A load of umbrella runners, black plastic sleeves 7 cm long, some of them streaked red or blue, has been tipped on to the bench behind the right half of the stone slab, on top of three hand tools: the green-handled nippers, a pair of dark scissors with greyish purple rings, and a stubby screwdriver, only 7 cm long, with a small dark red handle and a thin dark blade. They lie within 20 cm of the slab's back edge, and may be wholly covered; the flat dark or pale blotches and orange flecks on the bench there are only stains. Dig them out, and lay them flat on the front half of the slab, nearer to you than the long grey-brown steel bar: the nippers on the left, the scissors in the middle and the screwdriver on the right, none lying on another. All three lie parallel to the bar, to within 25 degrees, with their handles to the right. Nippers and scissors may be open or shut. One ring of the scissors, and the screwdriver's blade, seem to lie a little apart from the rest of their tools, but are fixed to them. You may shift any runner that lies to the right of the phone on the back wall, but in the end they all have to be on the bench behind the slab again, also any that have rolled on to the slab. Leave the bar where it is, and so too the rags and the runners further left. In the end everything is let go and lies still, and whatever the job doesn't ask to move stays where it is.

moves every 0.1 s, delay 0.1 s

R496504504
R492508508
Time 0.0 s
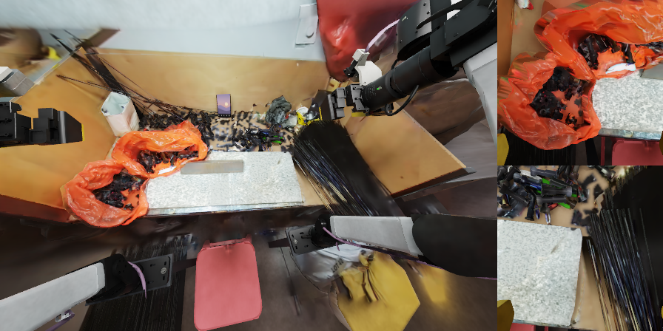C558 R568562337491587548598500519094 L402567305491589546598500520095

R485517516499501500500
R480523524499503500500
R482521524500504500500
R483521527501506500500
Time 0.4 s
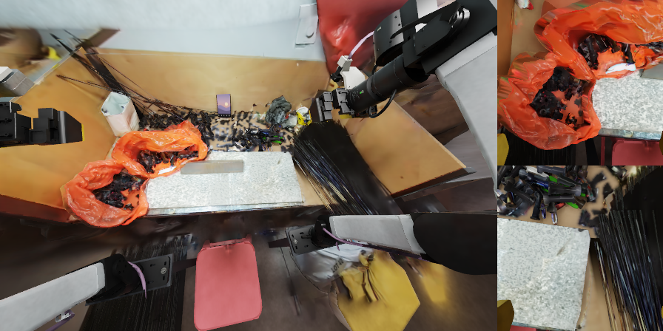C558 R561569341490589545598501521094 L402567305491589546598500520095

R482520528502507500500
R479523531502506500500
R484518526502506500500
R484519526502506500500
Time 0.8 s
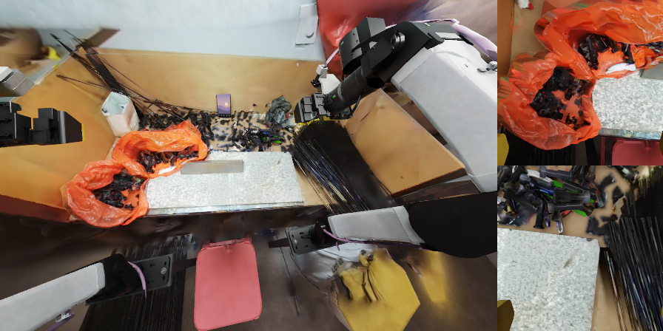C558 R555577348491589544598501518094 L402567305491589546598500520095

R483518527502506500500
R478523530502506500500
R483520525501505500500
R483521525501505500500
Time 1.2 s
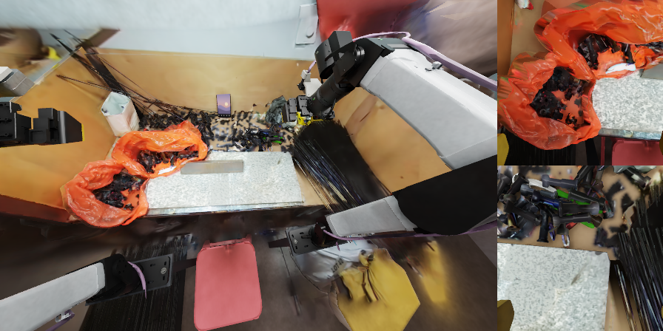C558 R549584356492590543599501516094 L402567305491589546598500520095

R482520526502505500500
R477524529502505500500
R481519524501505500500
R482517526502505500500
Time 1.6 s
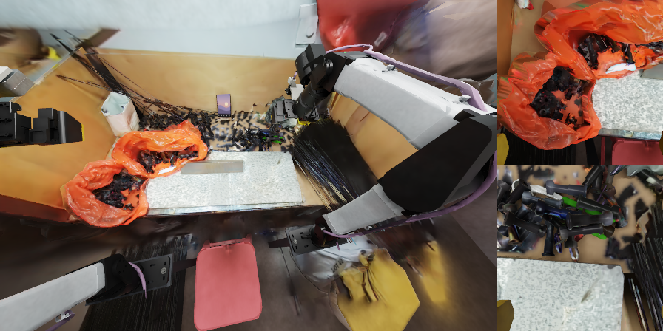C558 R542593362494591541599501513094 L402567305491589546598500520095

R481515528503506500500
R478514531504505500500
R481512527504504500500
R484509523503504501500
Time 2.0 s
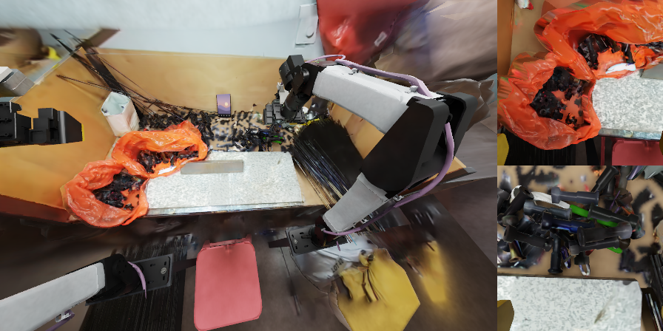C558 R537601368495591540599500511094 L402567305491589546598500520095

R488505521504504501500
R488502520504504500500
R489503517503503500500
R490503515502503500500
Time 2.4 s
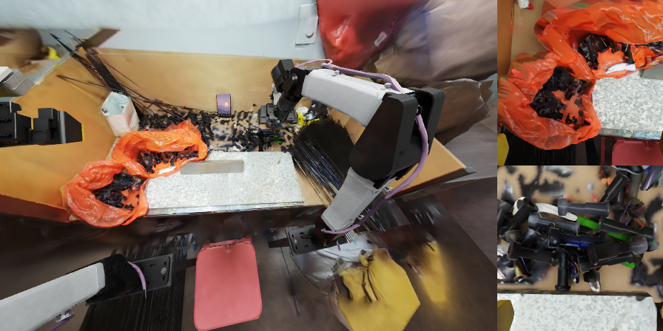C558 R534604373496591541600501508094 L402567305491589546598500520095

R492502513502503500500
R493501511502503500500
R493501511503502499500
R493501511503502499500
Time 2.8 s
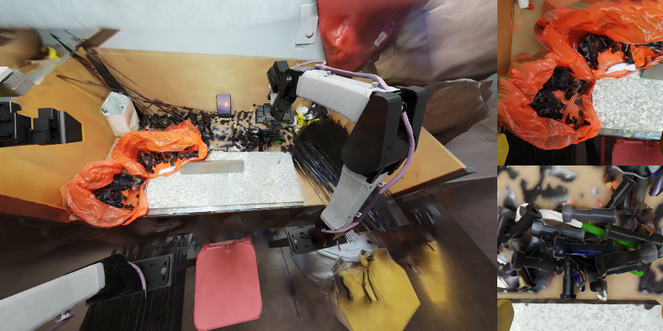C558 R532605375496591541600501507094 L402567305491589546598500520095

R494502511502502499500
R495500509
R497498508
R498497506
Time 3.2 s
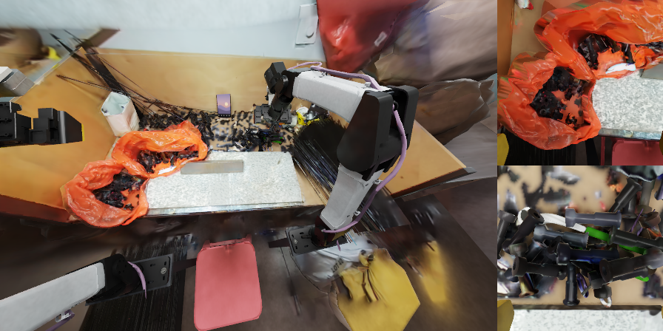C558 R531607376497591541600501506094 L402567305491589546598500520095

R498496505
R498497505
R498498505
R499498504
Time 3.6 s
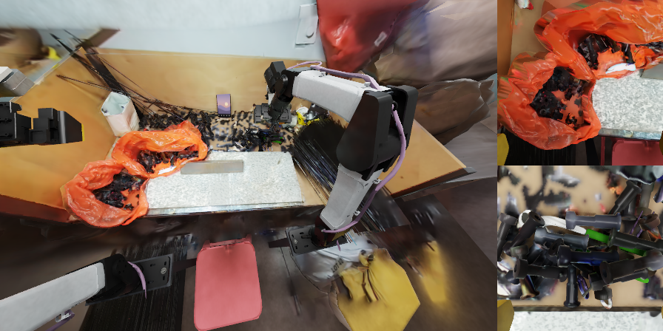C558 R530606377497591542600501506094 L402567305491589546598500520095

hold
hold
hold
hold
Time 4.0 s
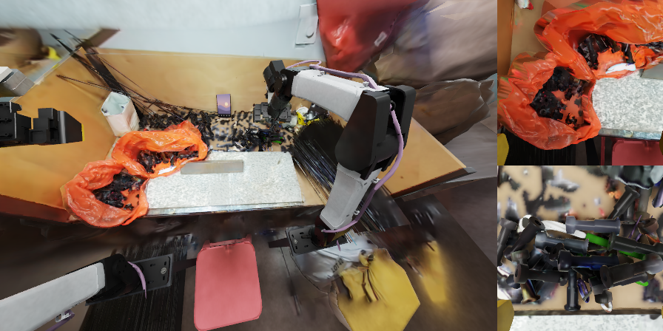C558 R530606378498590543600500505094 L402567305491589546598500520095

hold
R502503499498506502460
R504504500496513504460
R506506500494519506460
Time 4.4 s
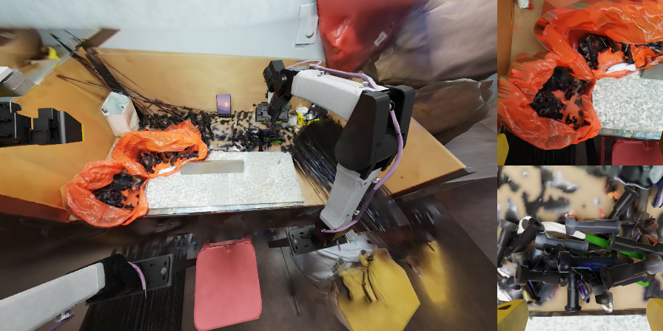C558 R530606378498591542600502501055 L402567305491589546598500520095

R509508499492522506480
R511509497491524506489
R512509496490526506500
R515509495490527505500
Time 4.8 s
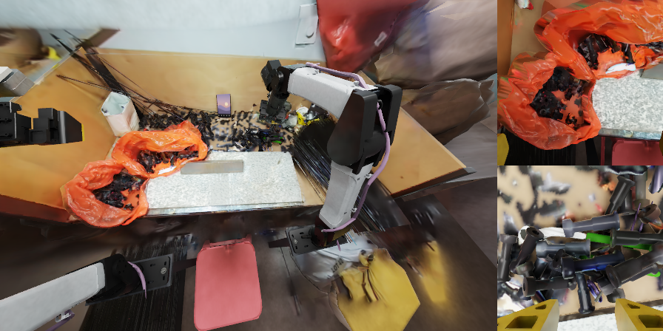C558 R531608379501593538598507481035 L402567305491589546598500520095

R516509495490528505500
R517510494490528504500
R516510494490528504500
R516510494490528503500
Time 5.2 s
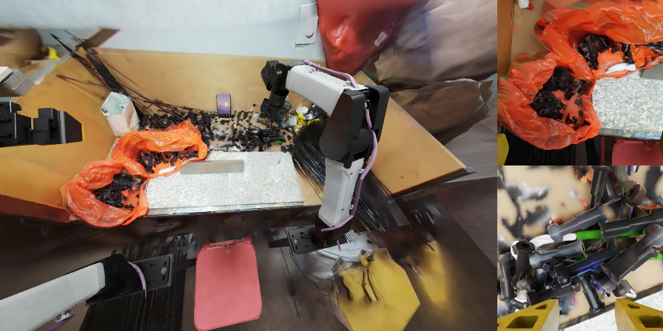C558 R533610380505595531589510456035 L402567305491589546598500520095

R517509493491528503500
R517509493491529502500
R517509492491529501500
R517510493491529501500
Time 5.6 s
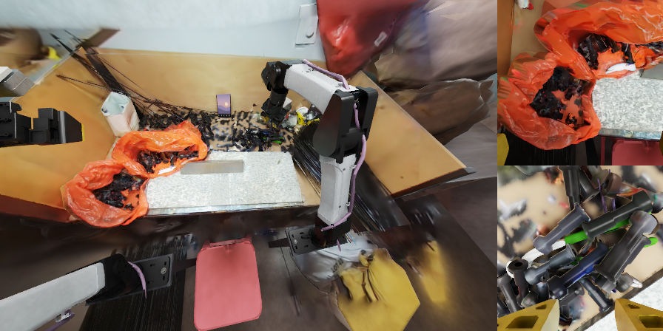C558 R536612380508597524574510433035 L402567305491589546598500520095

R518510492490529500500
R519510491490529499500
R519510491491529498500
R519511489491529497500
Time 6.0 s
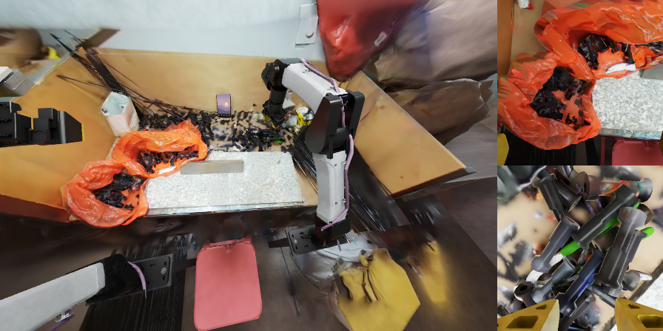C558 R538614381511598517554509416035 L402567305491589546598500520095

R519512488490529497500
R520519489491526497500
R521524489492521496500
R519521488492515496500
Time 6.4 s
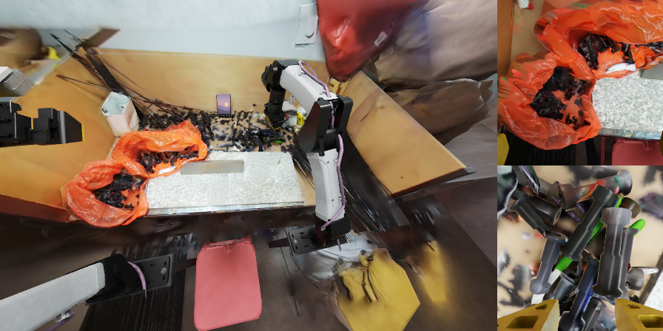C558 R540618381515598510532505405035 L402567305491589546598500520095

R516522490493509496500
R514522491494505497500
R514522492495503497500
R513517494496503498500
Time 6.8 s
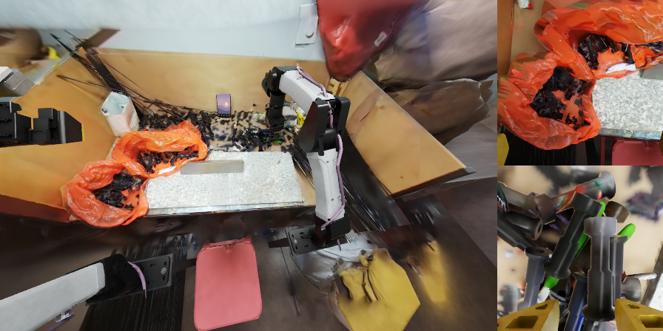C558 R542624379517598505526501403035 L402567305491589546598500520095

R512511497498502498500
R511508497
R511510495498501498500
R511510494497501498500
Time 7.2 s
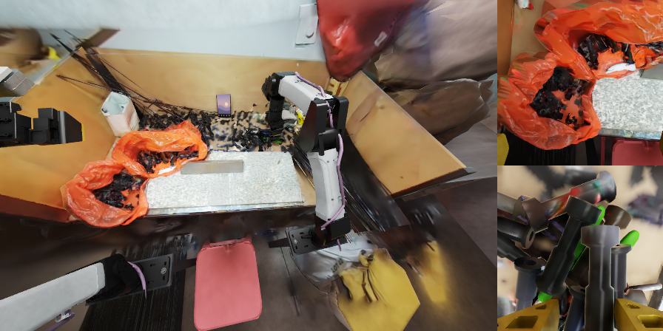C558 R542627379517598505525501403035 L402567305491589546598500520095

R512508495
R511504496
R512503494498501498500
R511502494498501498500
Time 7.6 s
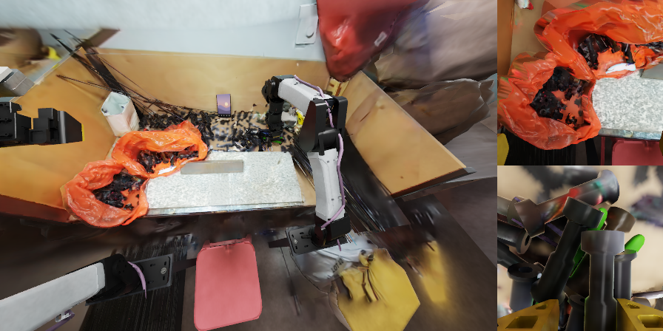C558 R543629380517598506525501403035 L402567305491589546598500520095

R511501493497501498500
R510498494
R510498494
R510498494
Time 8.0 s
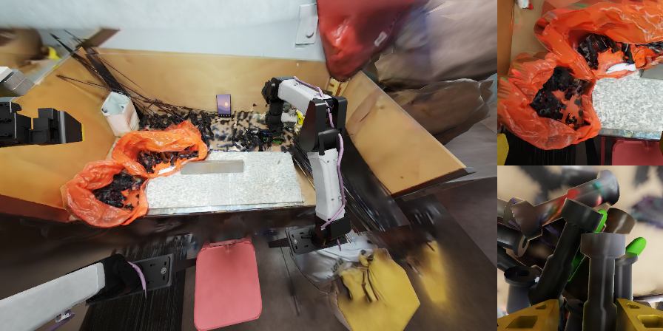C558 R543630380517598505524501403035 L402567305491589546598500520094

R508498494
R505497494
R501496496
R499496497
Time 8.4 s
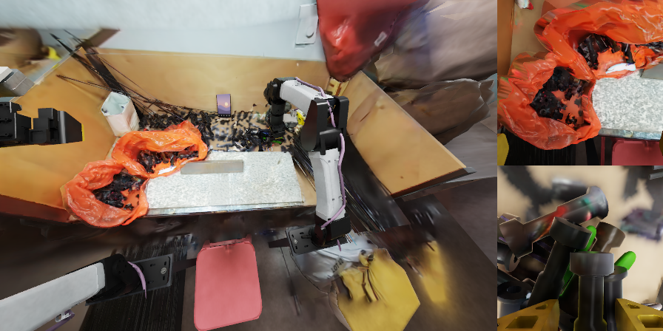C558 R546631378519598503523498403035 L402567305491589546598500520094

R498495499
R498495500
R497495500
R497496501
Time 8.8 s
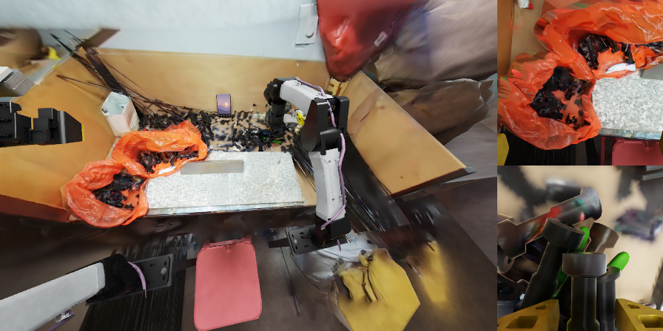C558 R546630378519598502523497403035 L402567305491589546598500520094

R498497501
R499499501
hold
hold
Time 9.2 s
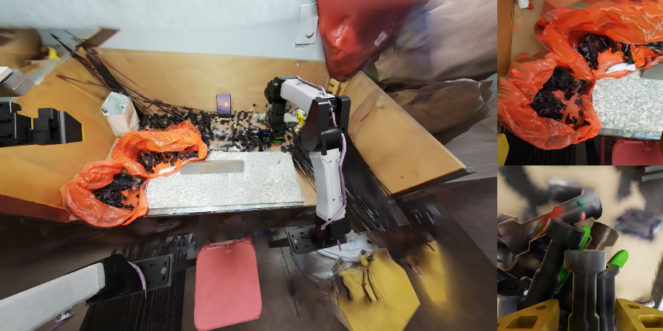C558 R546629378519598503523498403035 L402567305491589546598500520094

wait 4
R499501501500500501465
R499501501500500500465
R499501501500500501483
R499501501500500500483
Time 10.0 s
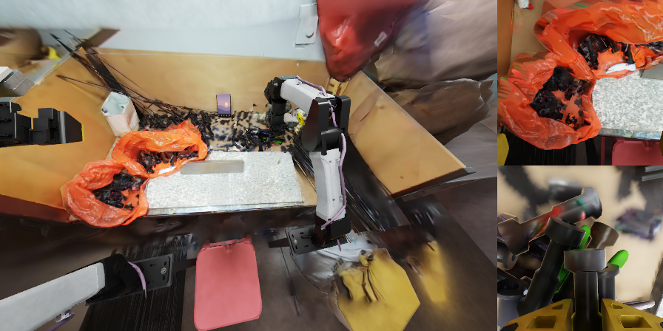C558 R546629378519598503523498403018 L402567305491589546598500520094

R499501501500500500483
R499489501
R500478501
R497466500501500501490
R496462495
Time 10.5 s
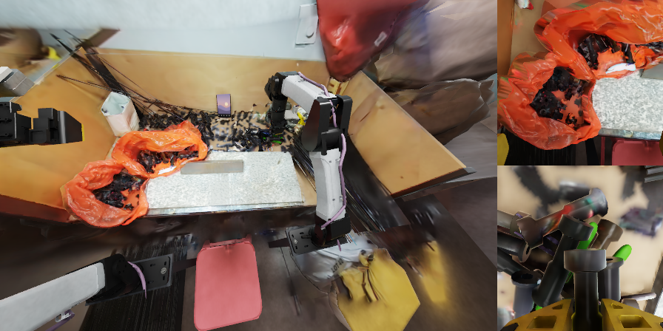C558 R545622380517598507523503403018 L402567305491589546598500520094

R483476488497496501490
R470491484495494502490
R462509480492492502490
R456512482494491503490
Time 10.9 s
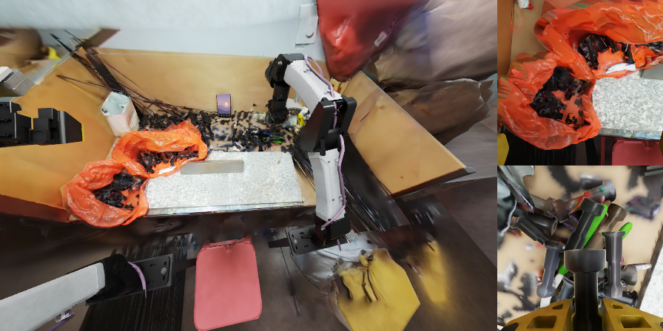C558 R538612379513599511528506404018 L402567305491589546598500520094

R455514486496492504490
R456516488497492504490
R469516492497495503490
R467515495499495504490
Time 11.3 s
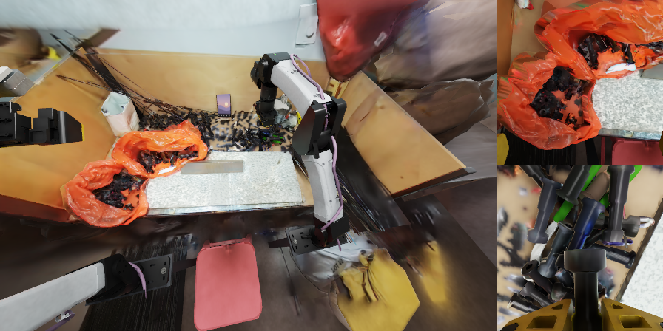C558 R525611375508599511538507408018 L402567305491589546598500520094

R463515496500495505490
R456515496501494505490
R463515497501495504490
R461516497501495505490
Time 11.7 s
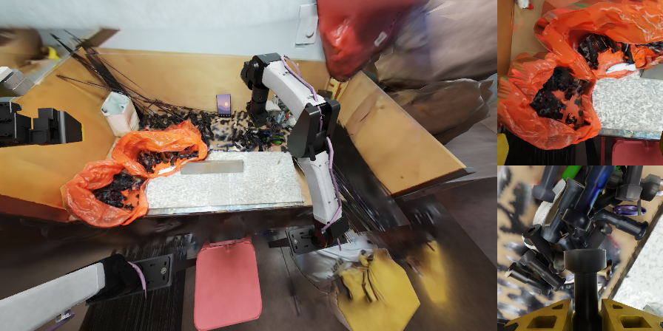C558 R514611373502599513544511411018 L402567305491589546598500520094

R461516497502495506490
R456516496502494506490
R465517497501496504490
R462518497501495505490
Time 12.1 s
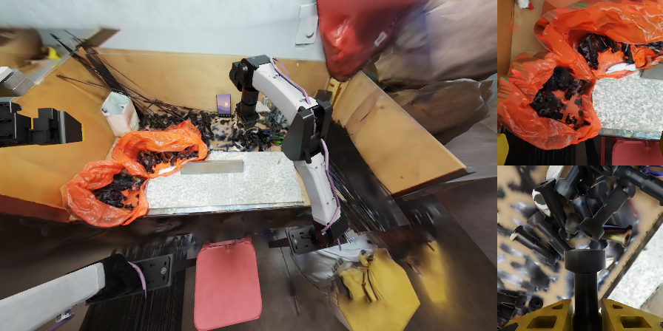C558 R503612371496599516550516415018 L402567305491589546598500520094

R459522498502495506490
R465522500501496505490
R472532500499497502490
R480542500496499499490
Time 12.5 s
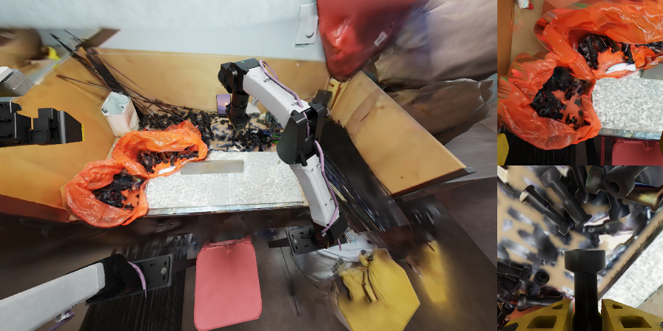C558 R493613369490598518554521419018 L402567305491589546598500520094

R488549502495500497490
R493550503494501497490
R494538502496501498490
R495534502497501498490
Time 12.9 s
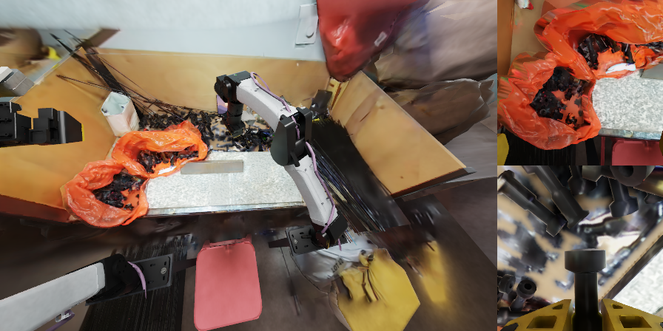C558 R492624369493599513556515418018 L402567305491589546598500520094

R495532502498501499490
R496535501497501498490
R497536499496501498490
R498534499496501498490
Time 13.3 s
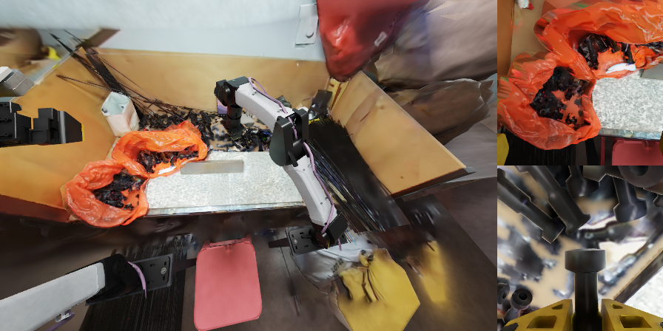C558 R491628370493599513556514418018 L402567305491589546598500520094

R498532499496501498490
R498531499496501497490
R499532498496501497490
R498530499496501497490
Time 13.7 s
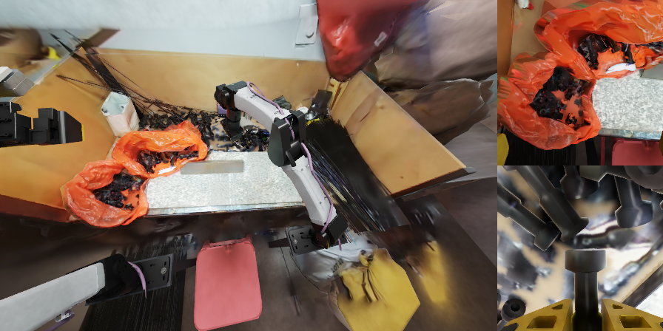C558 R491633370494599511556513418018 L402567305491589546598500520094

R499526498497501497490
R499523498497501498490
R500521496497501498490
R500520497497501498518
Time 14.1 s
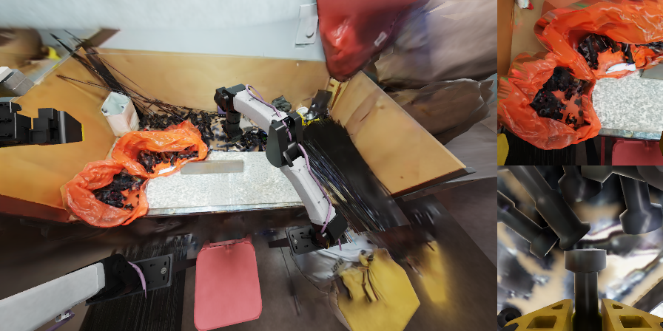C558 R491634371494599511556512418018 L402567305491589546598500520094

R500519497497501498518
R500518497497501498515
R500518497497501498500
R499516498498501498500
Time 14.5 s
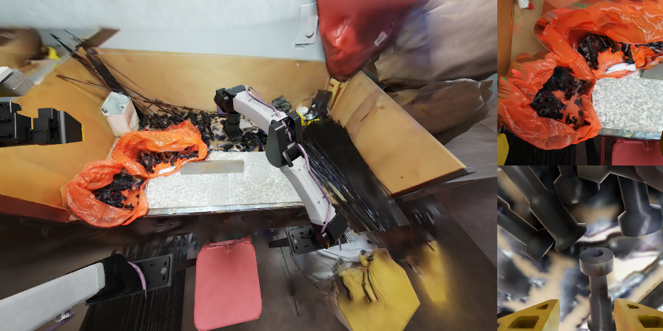C558 R491637370495599509556510418034 L402567305491589546598500520094

R499510498
R498502499
R498498500
R499497501
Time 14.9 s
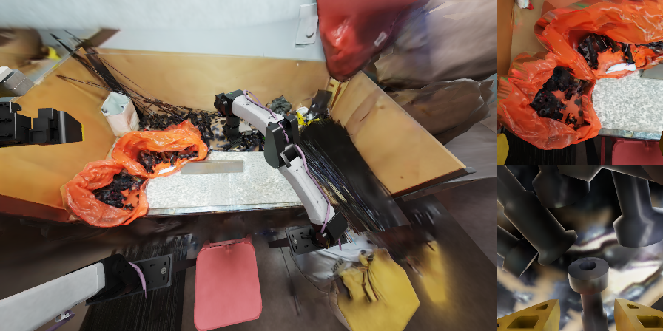C558 R491640369497600507555508417034 L402567305491589546598500520094

R500497502
R500498501
R500497501
R500498501
R501498501
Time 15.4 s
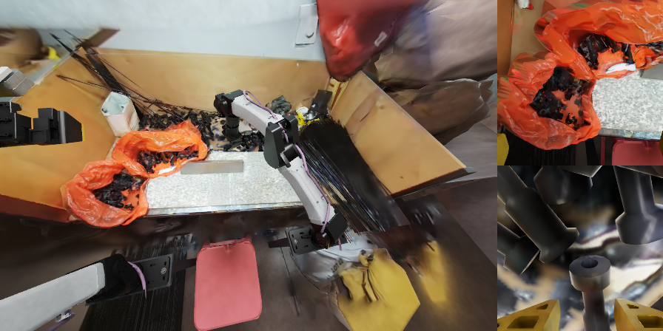C558 R491640369496600508555509417034 L402567305491589546598500520094

R501498501
R501498500
R501498500
R501498500
R501498500
R502487499501500501500
R502476498503500502500
R508457501504504503500
R512437507506507505500
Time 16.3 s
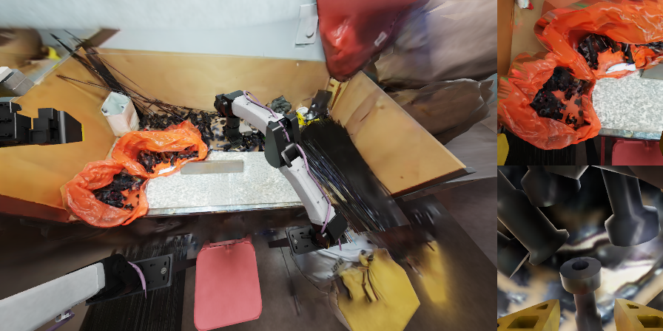C558 R492638368497600507555508417034 L402567305491589546598500520094

R534441514505518504500
R557453517502527501500
R578472520499535499500
R585484523499539499500
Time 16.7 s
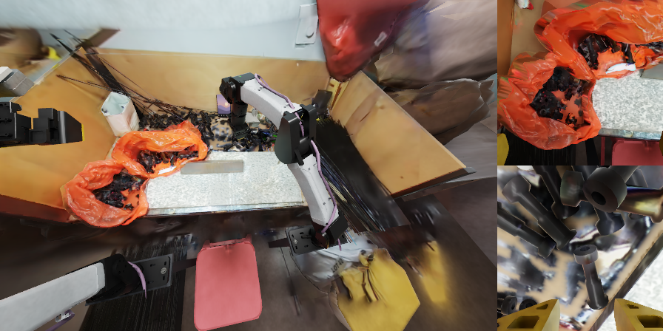C558 R504622372496599513537513408034 L402567305491589546598500520094

R574492519499536499500
R560492518501532500500
R540490515503524501500
R529490510502518501500
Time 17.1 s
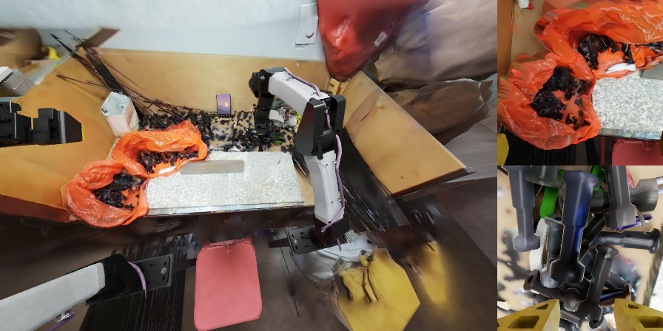C558 R527621377502599511503511401034 L402567305491589546598500520094

R515490505502511501500
R508491503502506501500
R504492502502503501500
R504492502
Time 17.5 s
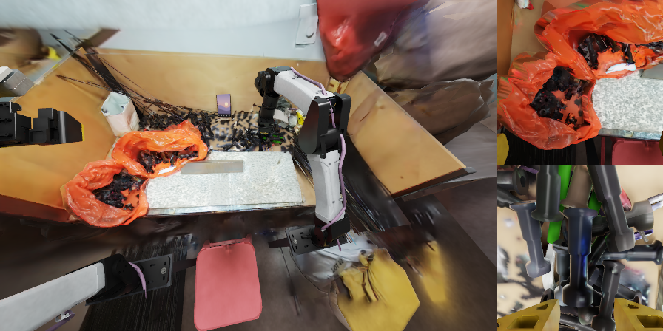C558 R529621377503599511495511401034 L402567305491589546598500520094

R504492502
R504492501
R504493501
R504495501
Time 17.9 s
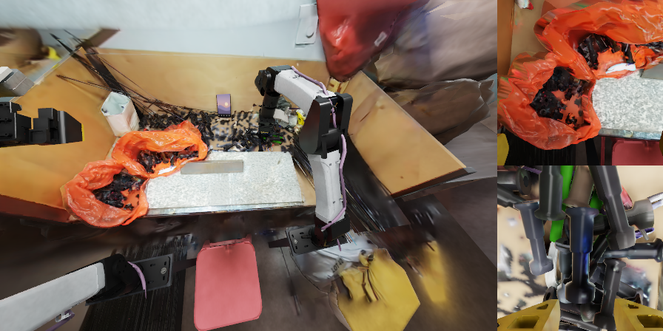C558 R529619377502599512495512401034 L402567305491589546598500520094

R503499501
hold
R500502499
R499502499
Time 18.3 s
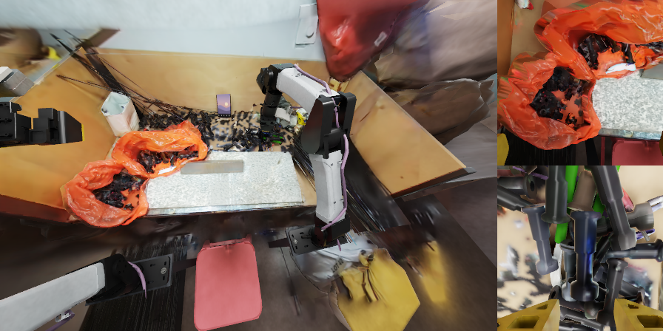C558 R530618378502599513494513401034 L402567305491589546598500520094

hold
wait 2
R498510502499499500507
R497517503499499500507
R496519503
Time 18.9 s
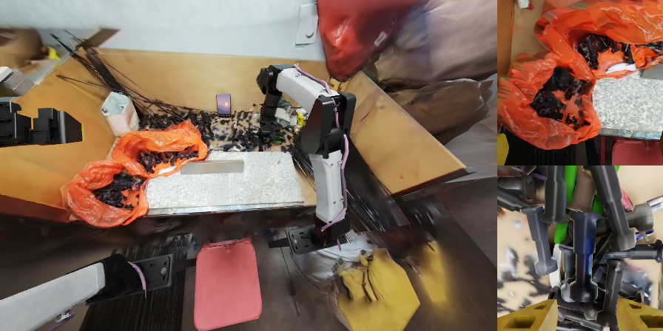C558 R530619378502599513494513401041 L402567305491589546598500520094

R497523503
R497524503
R497524503
R497522502
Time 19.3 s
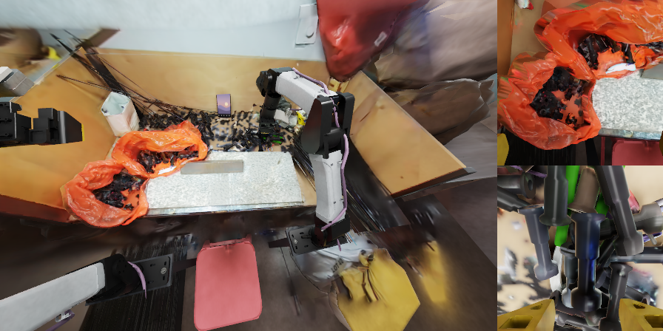C558 R530622379502599514494514401041 L402567305491589546598500520094

R497521502
R498523502
R498525501497499499500
R499527500497499499500
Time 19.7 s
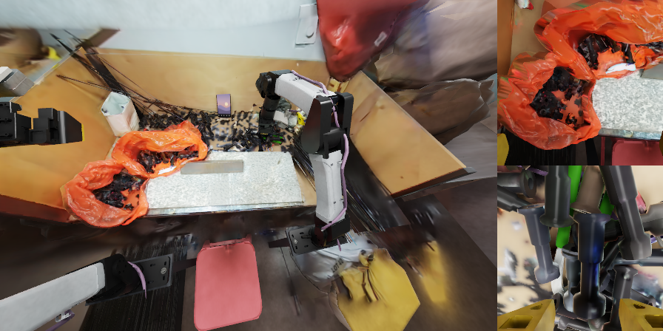C558 R529623379502599515494515401041 L402567305491589546598500520094

R499526500497499499500
R499524499497499499500
R499519500497499499500
R499518500497499499500
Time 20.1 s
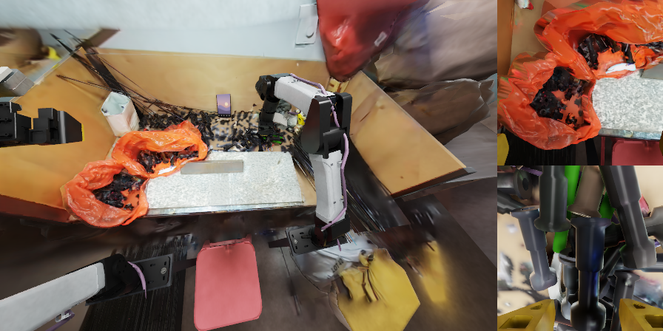C558 R529626379502599515494515401041 L402567305491589546598500520094

R499517500497499499500
R499517500497499499500
R499515499497499499500
R499509500
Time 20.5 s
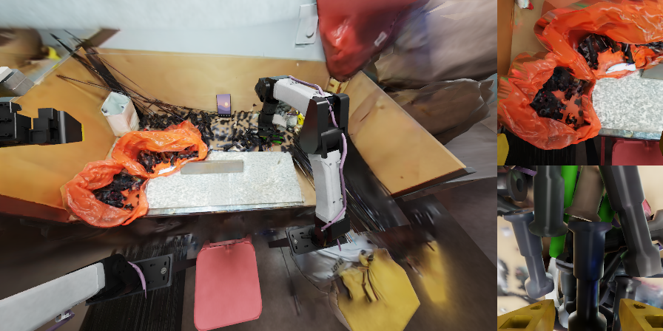C558 R529630379503599512494513401041 L402567305491589546598500520094

R499502500
R498497501
R498496501
R499497501
R499497501
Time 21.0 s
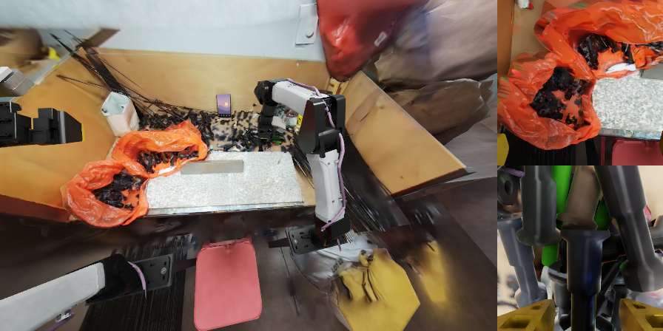C558 R529631379503599512494512401041 L402567305491589546598500520094

R499498501
R499498501
hold
hold
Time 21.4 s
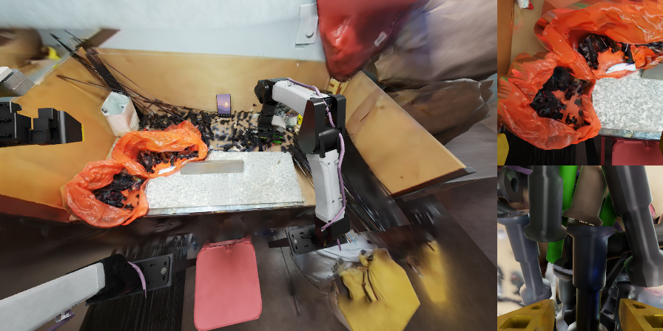C558 R529630380502599513494513401041 L402567305491589546598500520094

hold
hold
R500500498500500500460
R500500498500500500460
R501500498500500500478
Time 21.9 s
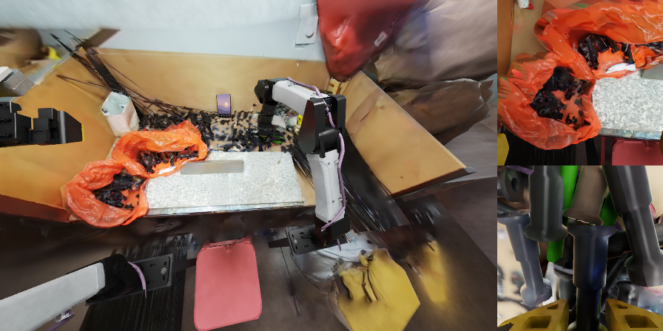C558 R529630380502599513494513401023 L402567305491589546598500520094

R501501499500500500478
R501501499500500500478
R500488500
R499476502
